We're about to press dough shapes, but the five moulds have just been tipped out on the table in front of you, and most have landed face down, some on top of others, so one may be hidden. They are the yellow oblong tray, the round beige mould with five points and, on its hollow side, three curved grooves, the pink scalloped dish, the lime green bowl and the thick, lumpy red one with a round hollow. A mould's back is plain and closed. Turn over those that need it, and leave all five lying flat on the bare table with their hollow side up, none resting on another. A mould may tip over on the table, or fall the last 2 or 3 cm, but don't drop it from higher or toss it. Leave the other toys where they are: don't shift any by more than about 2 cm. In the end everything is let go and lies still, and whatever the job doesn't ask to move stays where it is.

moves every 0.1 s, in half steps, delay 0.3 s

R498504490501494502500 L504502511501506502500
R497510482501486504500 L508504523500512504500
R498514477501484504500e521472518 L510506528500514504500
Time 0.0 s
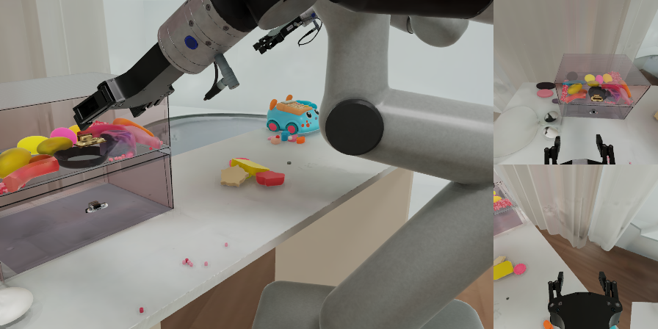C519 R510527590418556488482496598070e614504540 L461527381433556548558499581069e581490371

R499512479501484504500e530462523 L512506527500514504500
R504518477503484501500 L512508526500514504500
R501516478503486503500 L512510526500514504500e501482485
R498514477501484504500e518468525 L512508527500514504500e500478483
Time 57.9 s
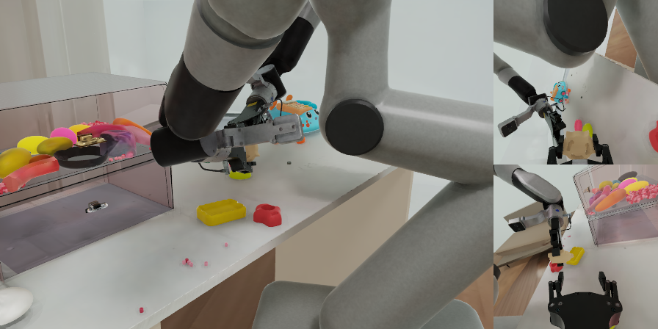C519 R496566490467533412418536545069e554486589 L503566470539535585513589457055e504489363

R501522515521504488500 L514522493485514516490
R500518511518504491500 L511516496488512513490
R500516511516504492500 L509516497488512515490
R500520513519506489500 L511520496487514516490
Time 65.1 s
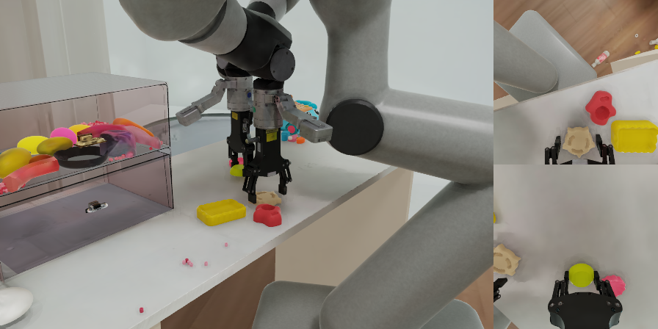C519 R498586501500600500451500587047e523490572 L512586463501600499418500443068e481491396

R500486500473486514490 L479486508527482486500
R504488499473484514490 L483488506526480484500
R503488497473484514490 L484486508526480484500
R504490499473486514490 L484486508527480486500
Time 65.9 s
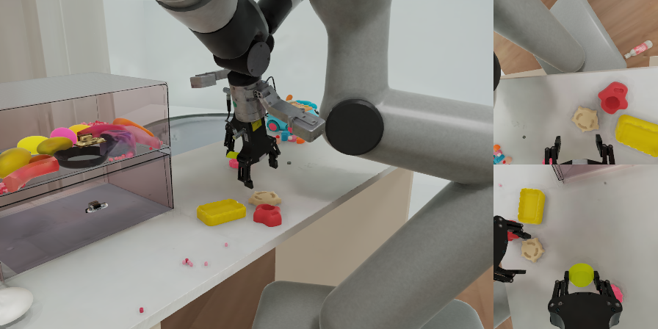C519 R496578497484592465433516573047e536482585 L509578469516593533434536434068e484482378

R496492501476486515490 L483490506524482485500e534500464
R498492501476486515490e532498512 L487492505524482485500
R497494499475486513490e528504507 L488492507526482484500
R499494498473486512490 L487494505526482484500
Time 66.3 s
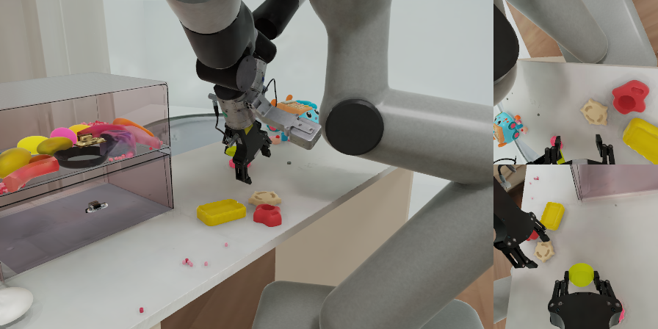C519 R496574494480579443421521558047e543478590 L506575472522580556451559436068e490480369

R499494498475486513490 L485494506524482485500
R499496498476486515490 L487492505523482483500
R500494494475486513490 L488490507523482483500
R500496494477486513490 L488494507524482485500
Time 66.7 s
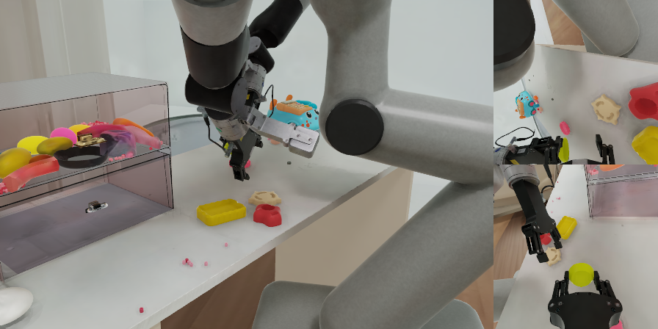C519 R495571493479564426413522543047e546479591 L504572474522564574467576444068e495481365

R499494492475484513490 L488492509524482485500
R497494492475484513490 L491492510523482483500
R495496493475486513490 L491492510525484482500
R497494491475486513490e493542475 L491492510526484484500
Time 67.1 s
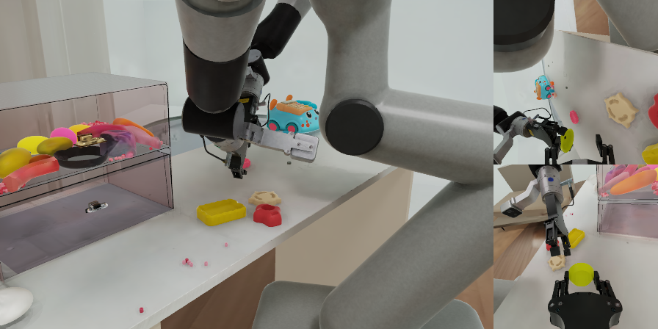C519 R496569491483545412406519528047e545482589 L501569477518546587483589457068e497484365

R496494489475486513490e491544471 L489492510524482485500e522534509
R496494489475486513490 L491492510523482483500e525536510
R498496488475486513490 L493492509523484483500
R496494489475486513490 L493492511525484482500
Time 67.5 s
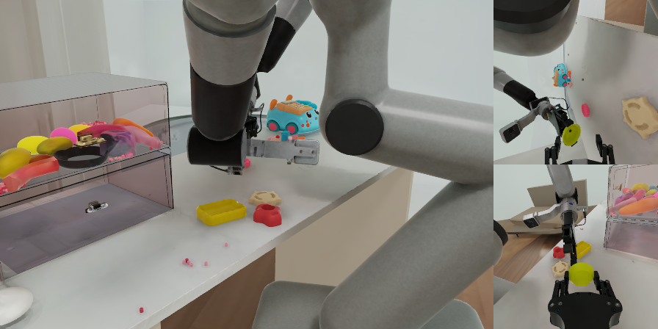C519 R495566489490526404402513513047e542489584 L498566479511526596499597474068e500489367

R495494487475486513490 L492492512525484482500
R495494487475488513490 L493492511524484485500
R497500491486494507490 L498496507514492491500
R498504494 L505504502
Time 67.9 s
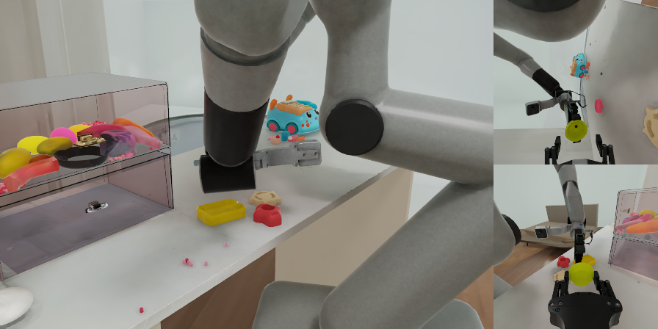C519 R495563488500506400400503500047e539497577 L495564481501506600513599494068e503495369

hold
hold
hold
R499500496 L500500504
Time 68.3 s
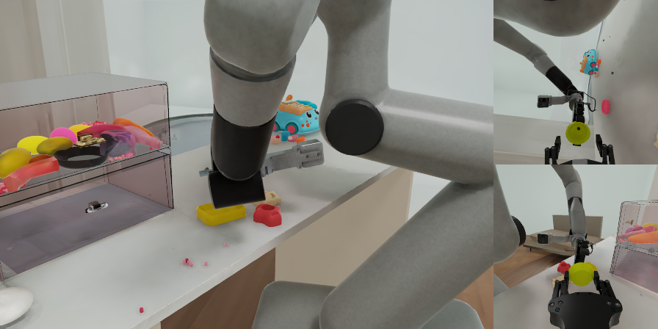C519 R495563487503500400400500497047e536501572 L495563482497500600517599500068e505499372

R497500492 L498500507
R499500492 L500500506
R501500491 L500502506
R501500491 L499502509
R503500490 L498500507
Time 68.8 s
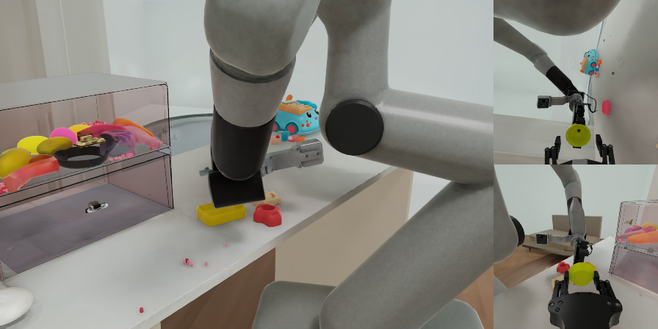C519 R494563486502500400400500498047e536501571 L495563483497500600517598501068e505499372

R503500490 L498500507
R503500490 L496500508
R502502493 L496500508
R502502493 L498500505
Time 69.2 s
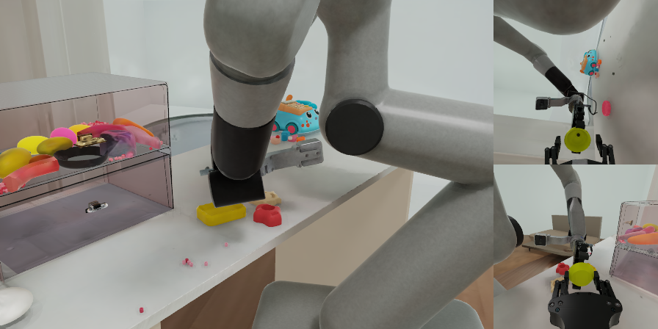C519 R494563484502500400400500498047e536502571 L495563484497500600518598500068e505500373

R502502495 L497500503
hold
hold
L498500501500498500468
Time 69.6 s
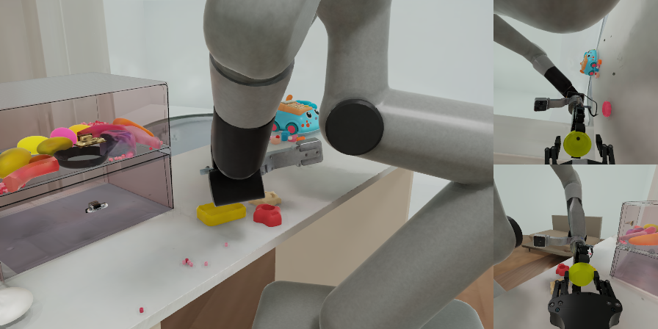C519 R494563483502500400400500498047e536502571 L495563485497500600518598501068e505500374

L498500501500498500468
L501500502500500500480
L501500502500500500490
L501500502500500500490
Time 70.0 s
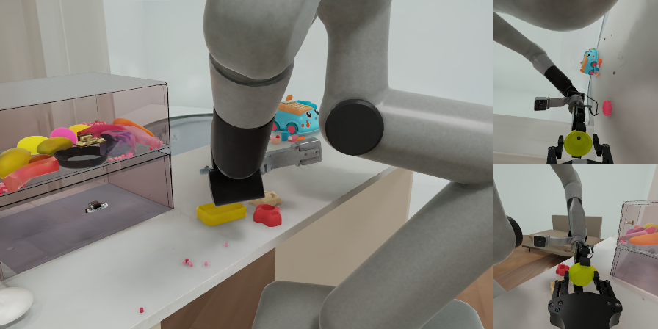C519 R495563483502500400400500498047e536502571 L495563486497500600518598501052e505500374

L501500502500500500490
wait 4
R500500500500500500523
R500500500500500500523
R500500500500500500516
hold
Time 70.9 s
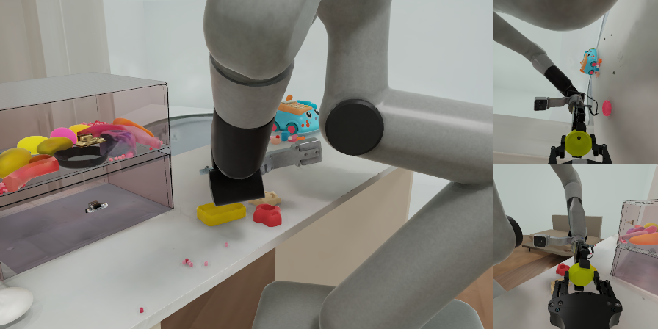C519 R495563483502500400400500498053e536502571 L495564486497500600518598500047e505500374

hold
hold
hold
R500500506 L500500494
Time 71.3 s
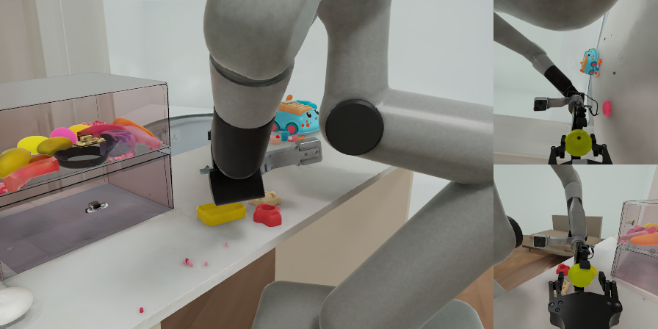C519 R495563483502500400400500498069e536502571 L495563486497500600518598501047e505500374

R500500511 L500500487
R497500520 L501500480
R497500527 L504500475
R498498522 L502508478483498495490
R497494516 L501516485469496492490
R498490511 L497512486466496494490
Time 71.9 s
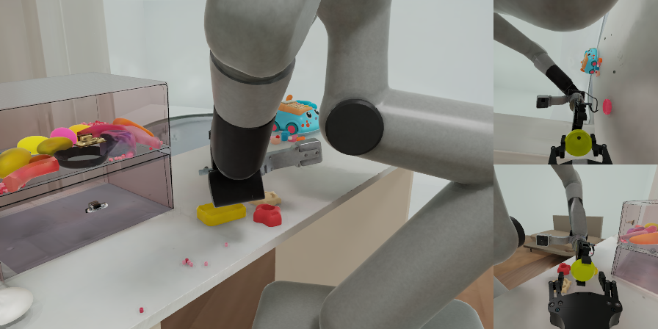C519 R495563486503500400400500497069e536501572 L494563483496500600517599501047e505498371

R498490511 L495510487466494494490
R498490511 L494510489466494494490
R499490513 L495510491466494494490
R499490513 L493508492467494493490
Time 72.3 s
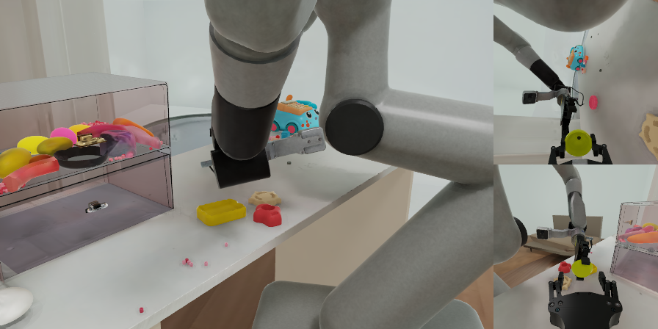C519 R496562488503500400400500497069e537500573 L494567480493525597523595477047e505492365

R496490512 L493510492467494493490
R496490512 L491510493468494495490e504492492
R498490511 L492510495468496495490e501498497
R499490513 L496512495467494493490
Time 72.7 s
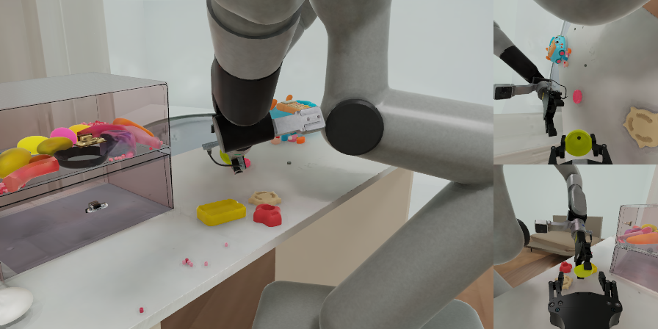C519 R496561490503500400400500497069e538499575 L494570478491547588530585457047e505487362

R498490511 L495510498467494493490
R498492511 L494508502467496493490
R498490511 L492508501468496495490
R499490513 L492508503470494494490
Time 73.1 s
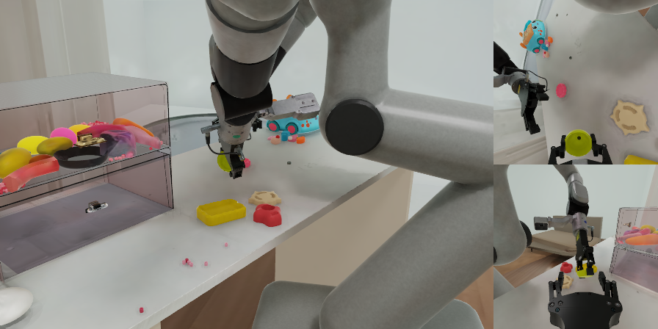C519 R497559492503500400400500497069e539498576 L493575476491571570537567436047e503487363

R499490513 L494510502468494495490
R498490511 L493510505468496495490
R496490512 L493510505470496494490
R496490512 L492512503470496494490e473526555
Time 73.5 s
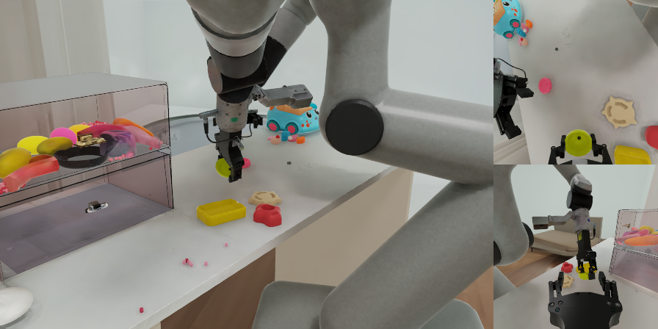C519 R497558494503500400400500497069e540497578 L492578474492585551543549424047e499489368

R498490511 L494514502468496495490e474524561
R498490511 L491512503468496495490
R498490511 L491512503471496496490
R497494510 L493508505482498498490
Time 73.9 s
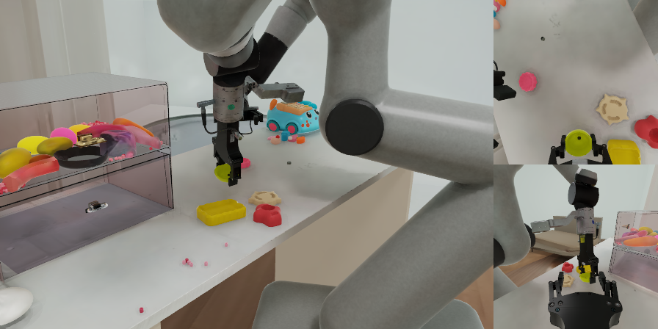C519 R497557496503500400400500497069e541495579 L491581473496597526549524416047e492494380

R496494508 L496508501484498497490
R496494508 L496512495479496495490e464484554
R497492510 L494510500480498497490e460478560
R498494505 L485506501488500502490
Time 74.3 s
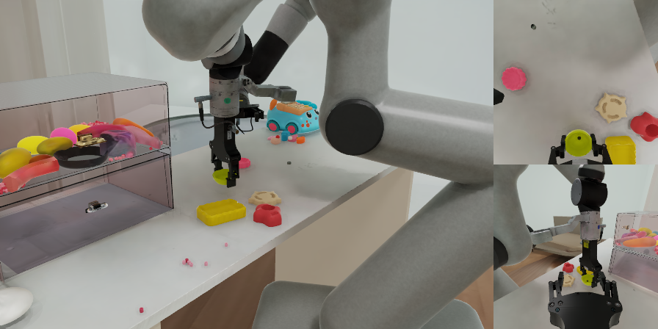C519 R498556498503500400400500497069e541494580 L490583473499600509551508415047e487496391

R497496503 L494508502
R496498501 L499510498
R496498501 L501510497e483480511
R496498501 L501510497e480476514
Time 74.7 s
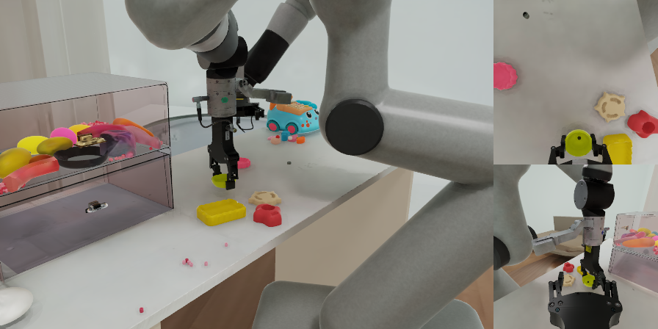C519 R498555499503500400400500497069e542494581 L489585473500600500553500415047e482493399

R496498501 L489506498
R496498501 L495508498
L497508499
L500510500e491488510
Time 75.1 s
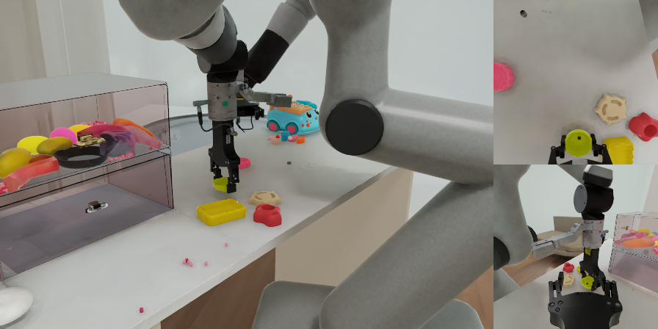C519 R498555499502500400400500498069e542494581 L490587473500600500553500415047e480492400

L502510499e489486510
L493508498
L497508497
L499504498500500500522
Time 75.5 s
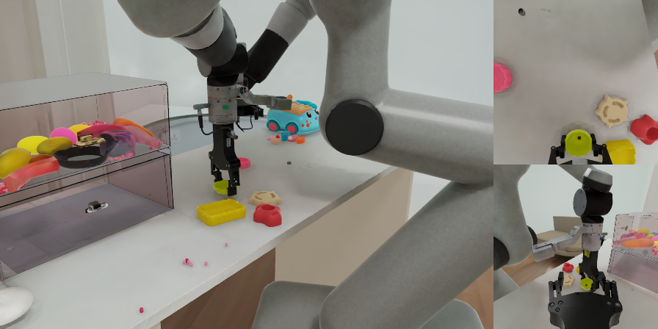C519 R498555499502500400400500498069e542493581 L490588473501600500553500415047e479491401

L501504497500500500522
L499502498500502500516
hold
hold
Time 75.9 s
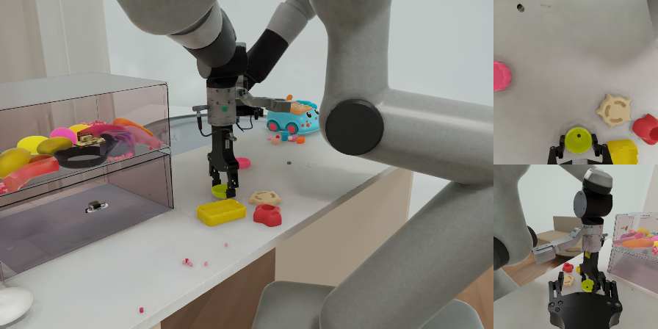C519 R498555499502500400400500498069e542493581 L490589473500600500553500415065e479490402

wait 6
L500488500
L500476500
L501454502
L499438503
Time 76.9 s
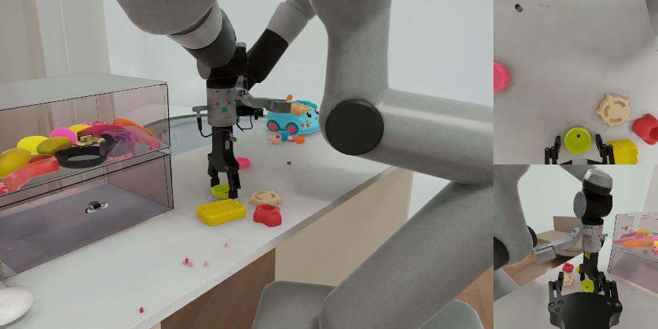C519 R498555499502500400400500498069e542493581 L490588473500600500552500415068e478489402

L498432505e474452499
L497436503e473448502
L494442502
L498448501
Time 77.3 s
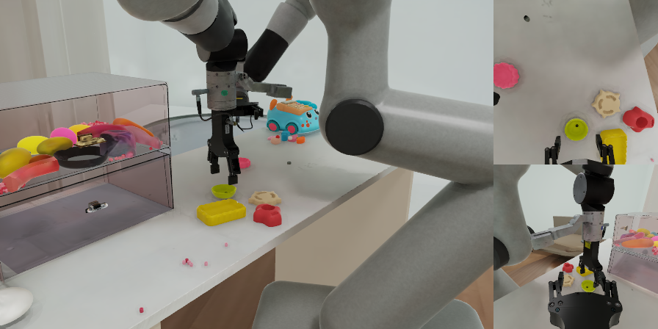C519 R498555499502500400400500498069e542493581 L490578472501600500553499415068e476484400

L501470502
L499488503e493484505
Le494488507
hold
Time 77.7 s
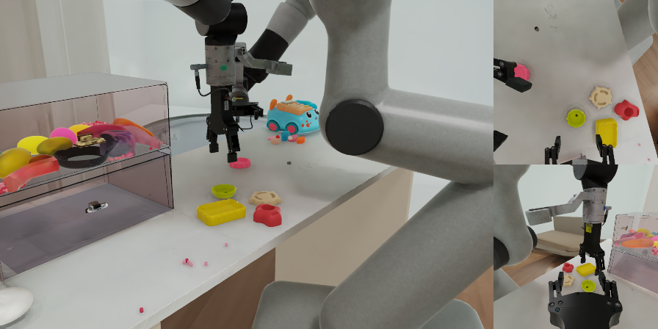C519 R498555499502500400400500498069e542493581 L489568473500600500552500415068e473477400

L505500502
L505500502
hold
hold
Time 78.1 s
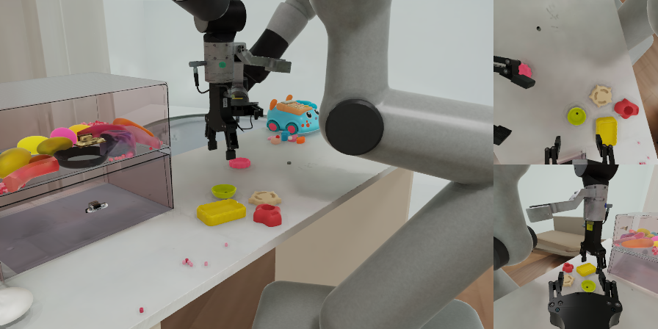C519 R498555499502500400400500498069e542493581 L489568472500600500552500415068e472476400

hold
hold
hold
hold
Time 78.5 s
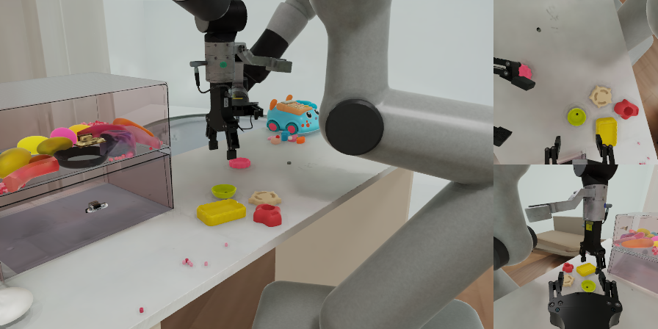C519 R498555499502500400400500498069e542493581 L489568473500600500552500415068e472476401

hold
hold
hold
hold
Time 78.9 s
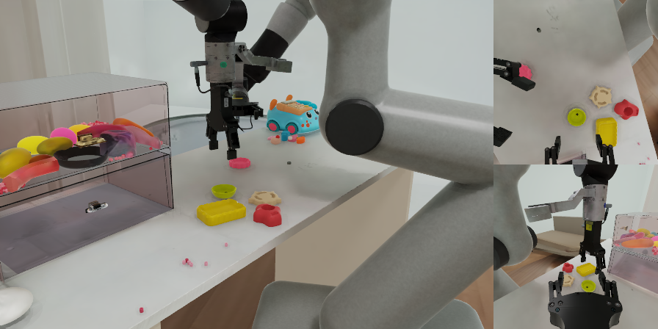C519 R498555499502500400400500498069e542493581 L489568473500600500552500415068e472476401

hold
hold
hold
hold
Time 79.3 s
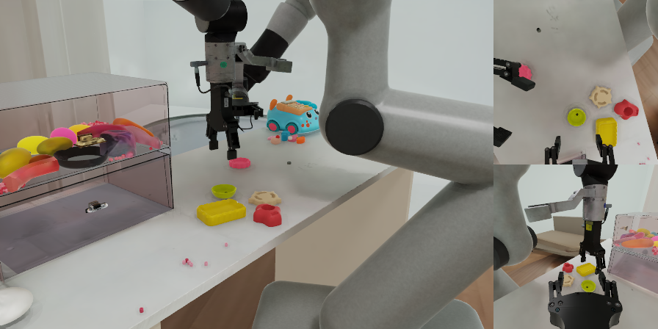C519 R497555499502500400400500498069e542493581 L489568473500600500552500415068e472476401

done
